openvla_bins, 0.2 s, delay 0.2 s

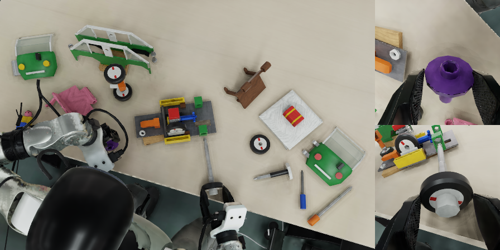R 62 161 889, -21 -82 53, 93 0 36, 51. L -194 48 900, 26 23 94, -88 46 13, 45. Camera 928, 0 -30 -95

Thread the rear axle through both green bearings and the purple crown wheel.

128 128 128 128 128 128 33 150 117 115 123 137 121 0
